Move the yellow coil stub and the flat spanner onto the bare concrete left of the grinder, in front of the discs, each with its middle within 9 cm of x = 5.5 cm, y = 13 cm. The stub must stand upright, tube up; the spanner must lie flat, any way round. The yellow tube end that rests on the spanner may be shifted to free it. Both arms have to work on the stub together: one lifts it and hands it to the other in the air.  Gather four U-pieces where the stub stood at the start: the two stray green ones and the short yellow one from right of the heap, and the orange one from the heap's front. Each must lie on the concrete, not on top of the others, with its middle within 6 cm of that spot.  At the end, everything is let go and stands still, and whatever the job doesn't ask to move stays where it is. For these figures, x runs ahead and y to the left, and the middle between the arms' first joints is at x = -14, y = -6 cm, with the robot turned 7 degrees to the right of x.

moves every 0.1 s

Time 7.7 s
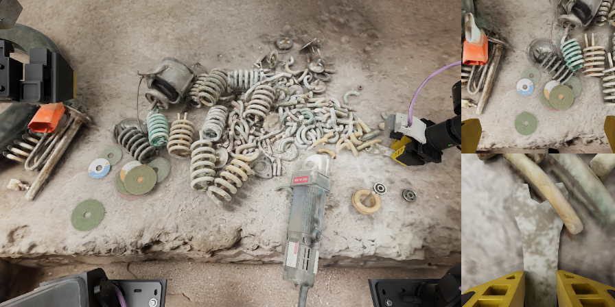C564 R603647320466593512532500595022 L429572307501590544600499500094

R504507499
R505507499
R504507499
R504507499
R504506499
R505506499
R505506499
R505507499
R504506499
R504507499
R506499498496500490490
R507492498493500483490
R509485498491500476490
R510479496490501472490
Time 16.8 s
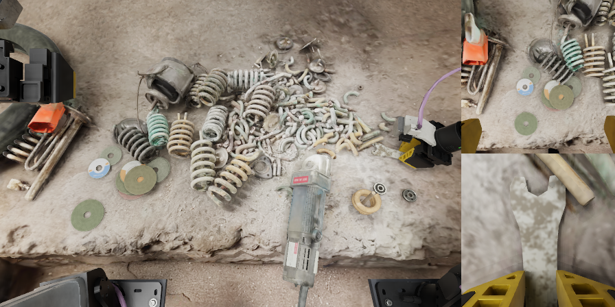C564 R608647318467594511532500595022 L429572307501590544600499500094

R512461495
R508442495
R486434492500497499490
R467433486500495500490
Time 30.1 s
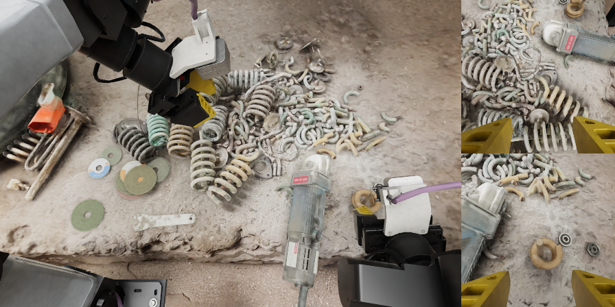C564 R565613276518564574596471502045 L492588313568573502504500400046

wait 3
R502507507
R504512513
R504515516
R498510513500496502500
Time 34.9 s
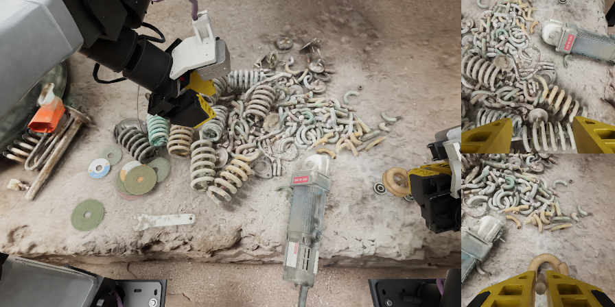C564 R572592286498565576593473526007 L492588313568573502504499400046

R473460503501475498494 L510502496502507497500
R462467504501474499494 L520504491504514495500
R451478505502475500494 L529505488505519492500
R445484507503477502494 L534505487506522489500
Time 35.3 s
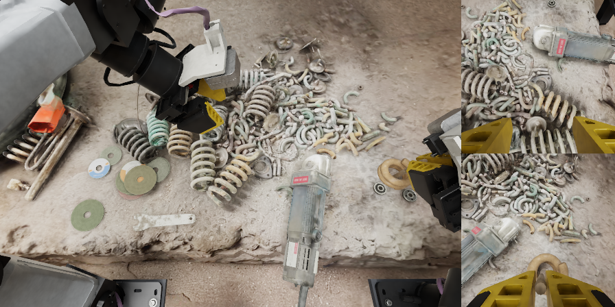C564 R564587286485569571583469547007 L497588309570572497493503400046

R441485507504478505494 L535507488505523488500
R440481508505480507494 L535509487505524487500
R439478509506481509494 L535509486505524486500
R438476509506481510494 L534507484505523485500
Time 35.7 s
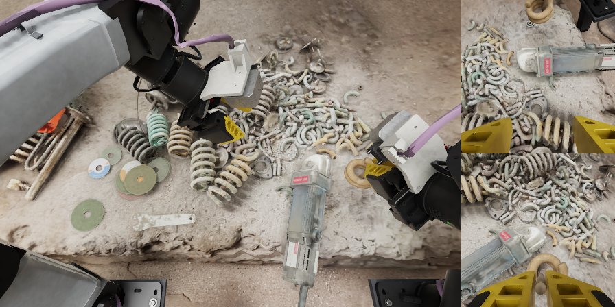C564 R550590287475572565571468563007 L506591304574566484471510405046

R440476509506482511494 L531506484505522485500
R445474508506483511494 L528505486504519486500
R451473508506485511494 L523505488503516487500
R462473506506489511494 L516504493502511490500
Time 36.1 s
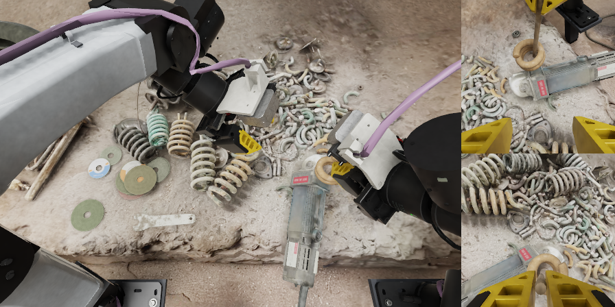C564 R539590288465572560562470572007 L514592300577559474456518412046

R466474506506491511494 L514503494501510491500
R469474505506492510494 L513503495500509492500
R468475506506492510494 L513504494500509493500
R470475506505493510494 L512503495499507493500
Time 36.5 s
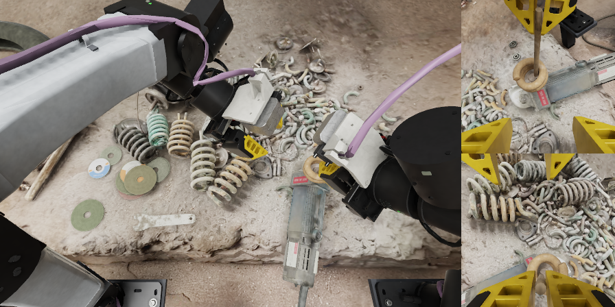C564 R534590288461572558558470576007 L517592298577556470451523416046

R472475505505493510494 L511502495499507493500
R472474505505494510494 L510503496499506494500
R473474505506494510494 L510504496499506494500
R473475506506494510494 L510504496498506495500
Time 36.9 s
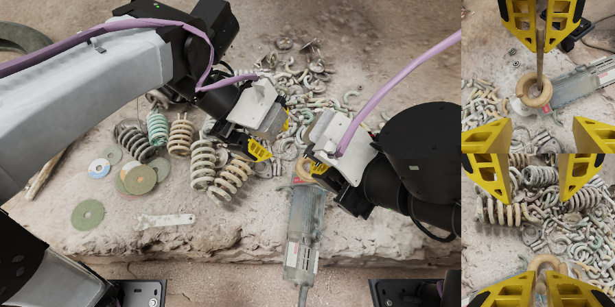C564 R531590288458572556555471579007 L519592296578554468448527419046

R476475505506495509494 L508504497498505495500
R478475505505496509494 L506505498497504496500
R481474505505497510494 L505503500497502497500
R482475505505498510494 L504503500497502497500
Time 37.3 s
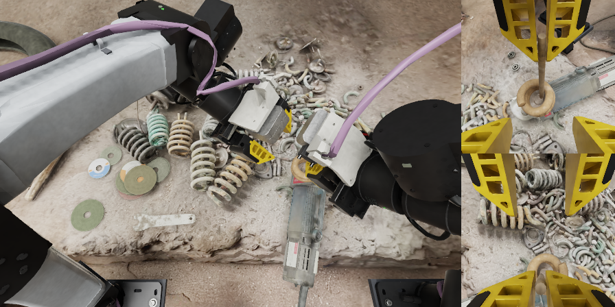C564 R529590288457572555553471580007 L519592296578553467447528420046

R483475505505498509494 L504503500497502497500
R484475505506498509494 L504503500497502497500
R485478505505498509494 L504503500497501498500
R489485503504499507494 L502501500
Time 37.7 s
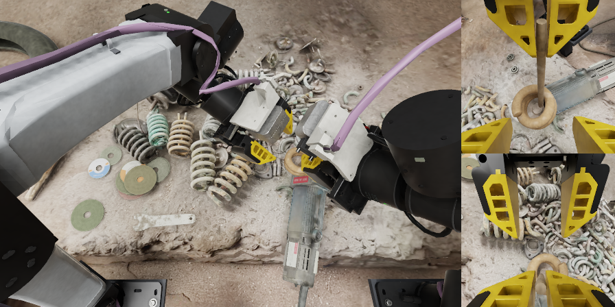C564 R527586289453568556553471579007 L520593296578551465446527420046

R494492502502499504494
R497495501
R499497500
hold
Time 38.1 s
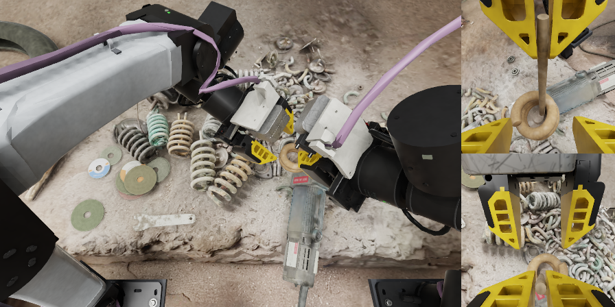C564 R525584289450565557554471579007 L520593296579550464446527420046

hold
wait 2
L507505497
L513509494
L516511492
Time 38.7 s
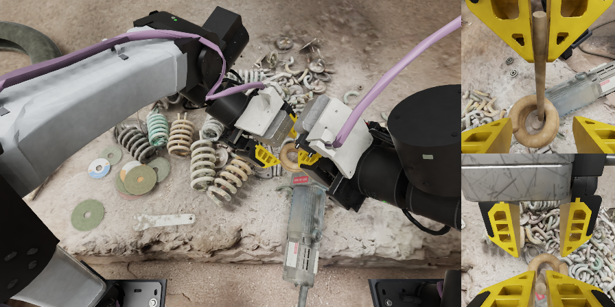C564 R525584289450565557554471579007 L523595294578550463445527421046

L511506496
L509503500
L507502501
L508504499
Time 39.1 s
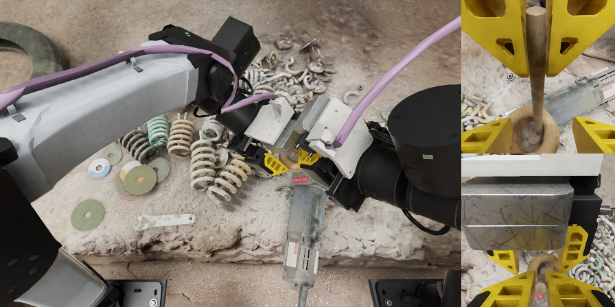C564 R525584289450565557554471579007 L526597292578549462445526421046

L508503498
L507502500502498501500
L506502500502498501500
L505503501503498501500
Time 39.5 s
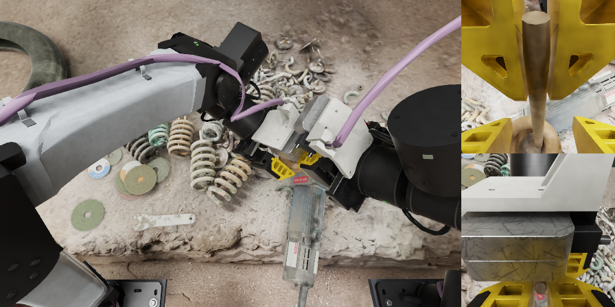C564 R525584289450565557554471579007 L529598291578548461445526421046

L503502501502498502500
L501501502502498502500
L500500503503497502500
L500500504503497502500
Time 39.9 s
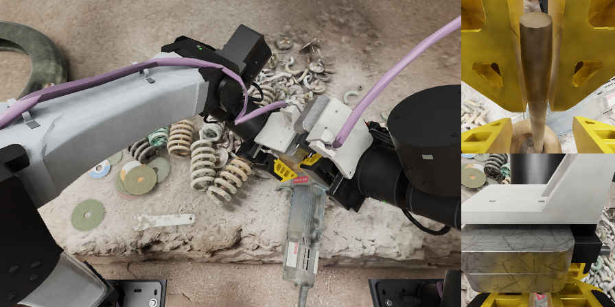C564 R525584289450565557554471579007 L529599291578548461445526421046

L499500503503498502500
L499499503503498502500
L499499502502498501500
L499498502
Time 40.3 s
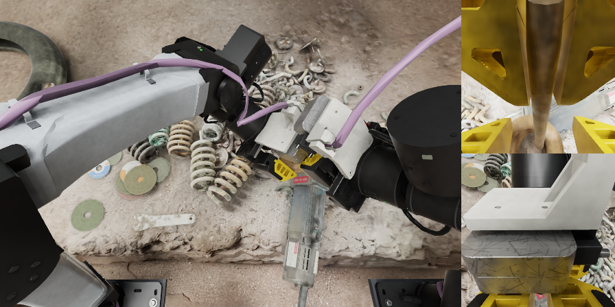C564 R525584289450565557554471579007 L529600291578550463446525420046

L499497500
L499496500
L499498500
hold
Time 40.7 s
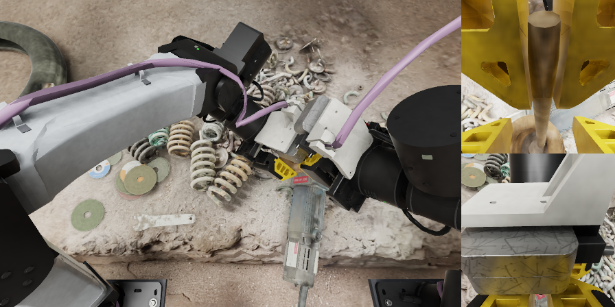C564 R525584289450565557554471579007 L529599291579550464446527420046

hold
hold
L500500500500500500460
L500500500500500500460
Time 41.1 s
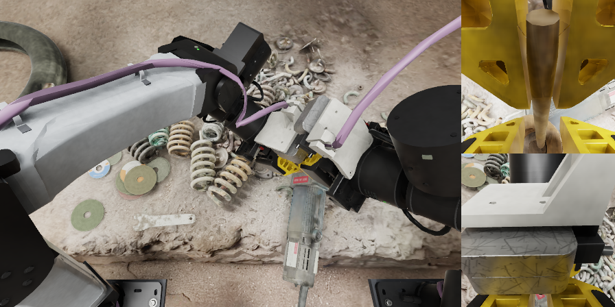C564 R525584289450565557554472580007 L529599291579550464446527420017

L500500500500500500473
L500500500500500500493
L500500500500500500493
L500500500500500500493
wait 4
R501500501500500500521
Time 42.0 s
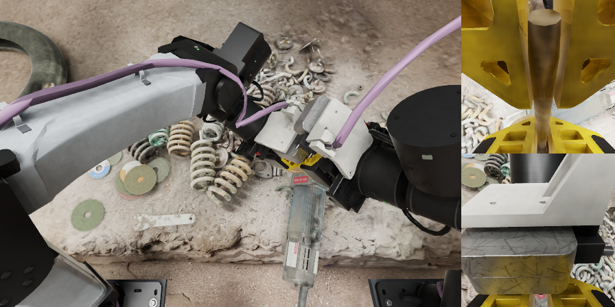C564 R525584289450565557554472580008 L529599291579550464446527420007

R501500501500500500521
R500500501500500500516
R499503500
R500506500 L501498500
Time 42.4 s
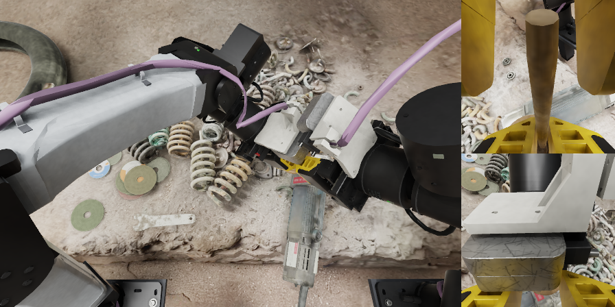C564 R525583289449564557554472579026 L529599291578551464446526420007

R500506500 L501498500
R509498493498502498500 L487498504500499499493
R518490485497503498500 L474499508500497499493
R530494493492509499500 L462500506500492499493
R537501501488515501500 L456499504501488498493
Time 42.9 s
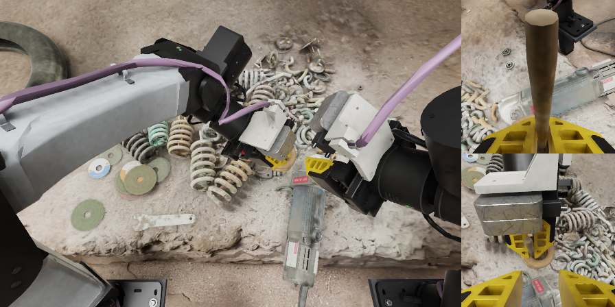C564 R529579288450565558556474578026 L521601293579552468451523416007

R539518513483519501500 L457498498502485498493
R536531518480520500500 L461496498503483497493
R531535518478519501500 L462499501503480497493
R527539517477519501500 L462501504503479498493
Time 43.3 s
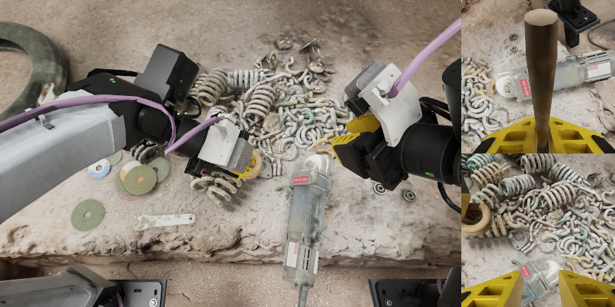C564 R540583296461571558573486566026 L506602290584551483467524409007

R526541516476518502500 L462503506503478499493
R526540515477518502500 L462503507503478499493
R526538515477518503500 L461503507502478500493
R525538514477518503500 L461504506502478500493
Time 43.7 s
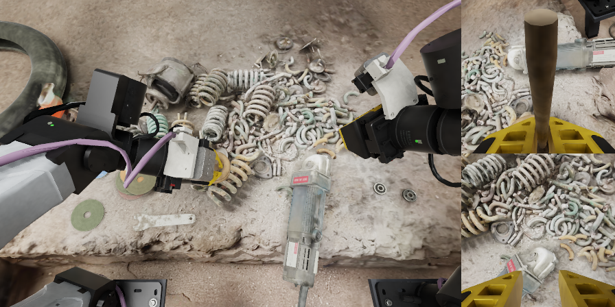C564 R549592305471581552586498551026 L493603289586551504490525404007

R525537514477519504500 L460504506502478500493
R525534515477519504500 L459506504501479500493
R524530515478519505500 L460511504501480500493
R523528516479519505500 L462516502500481501493
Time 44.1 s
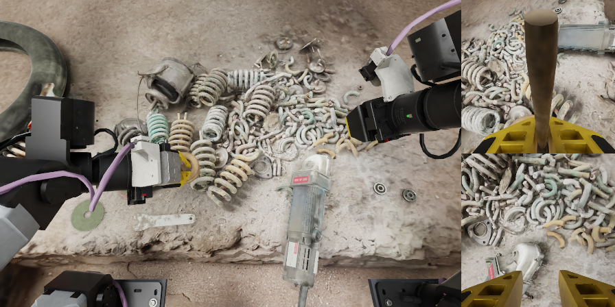C564 R558602314479589541595509531026 L480605290583550526513527405007

R521531513479519505500 L469526499499485501493
R520533511478520505500 L474531499500488501493
R516539506478520505500 L483537501501493501493
R513542502478520505500 L489539503503496501493
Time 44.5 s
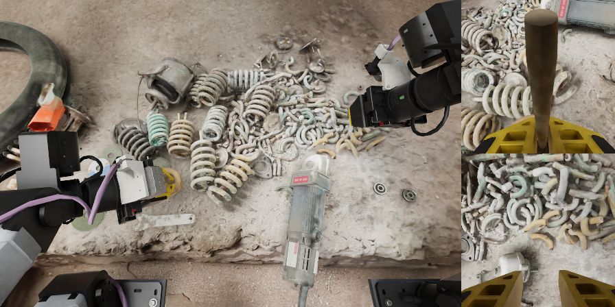C564 R565612321483594529598515509026 L472616288578552534527522406007

R507545496479519505500 L495537506505500501493
R503542493482517504500 L497532509507500501493
R500534492486514504500 L497522511508501501493
R500524490489509503500 L497516511509501500493
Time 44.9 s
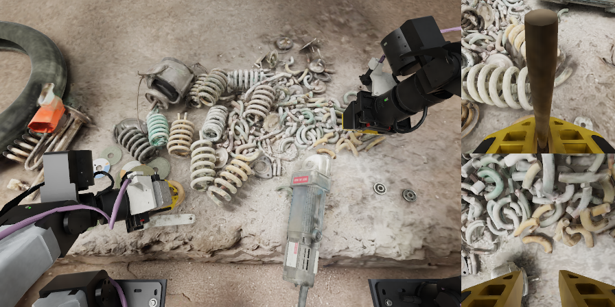C564 R566621322483597520598519493026 L471628287578553534527520406007

R501517488491506502500 L497513512509501500493
R502514488492504501500 L499513509508501500493
R502513487492503500500 L500511507507501500493
R503513486492502500500 L500506507507501500493
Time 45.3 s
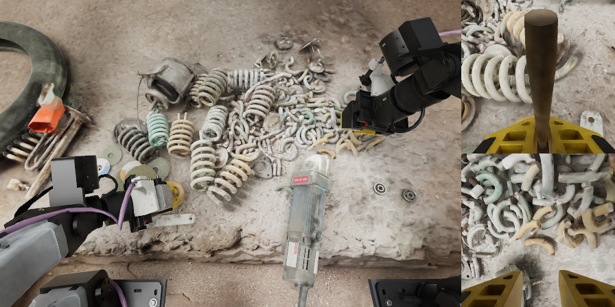C564 R566622323482596520597520490026 L471633288577553535527523407007

R503513486492502500500 L500504507506501500493
R503512487493501500500 L500505505505501500493
R502509490494501500500 L500507504504501499493
R501504493496500500500 L500508503503501499493
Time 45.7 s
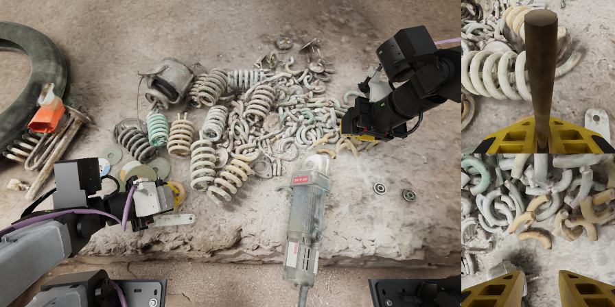C564 R566625320482597515597519487026 L471635288578552536527525407007

R501501496 L500507503503501499493
L500506502
L499505500
L499505499
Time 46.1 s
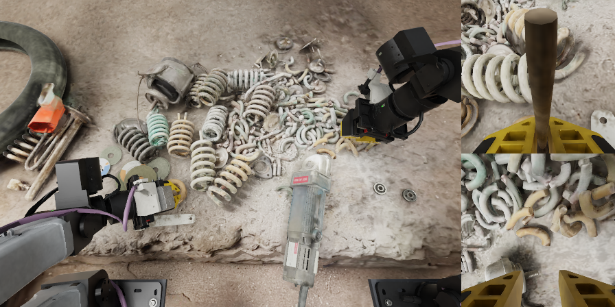C564 R566625319482598513597519487026 L471635289578550537526527408007

L499505499
L499505499
L499505499
L499505498
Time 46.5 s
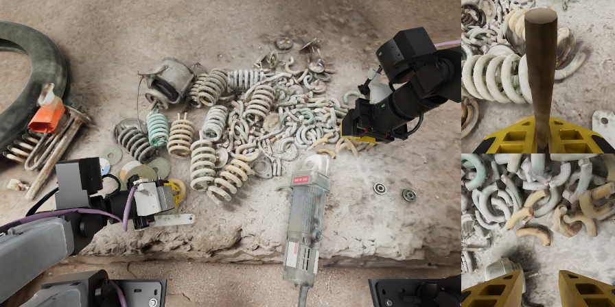C564 R566625319482598513597519487026 L471635290579549537526528408007

L498505498
L498505498
L499505498
L499505498498499502493
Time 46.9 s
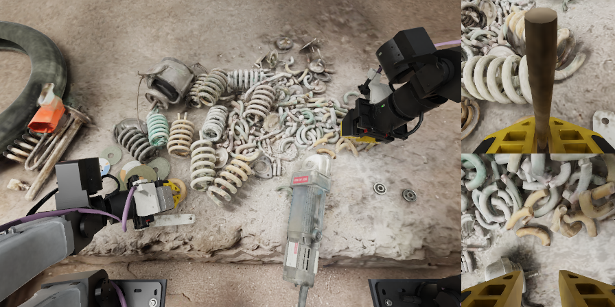C564 R566625319482598513597519487026 L471635290579548537526529408007

L499505498498499502493
L499504498498499502493
R498511499498499499500 L498504498498499502538
R497522498494498498500 L498504498497499502538
R496529498492498497500 L491496495498499502528
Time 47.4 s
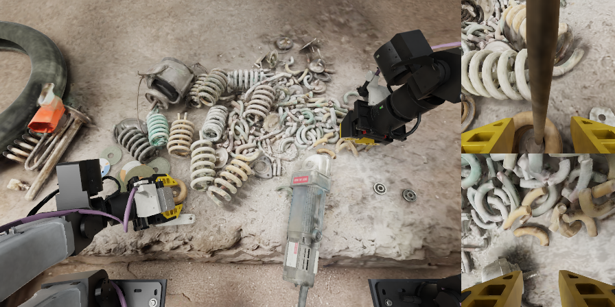C564 R567628319483598510597518486026 L471637289578551537527526407043

R496533498491498497500 L485486493
R496528499493498497500 L481474493
R495525500494497497500 L483466493503503499500
R494523500495497497500 L491465489502505497500
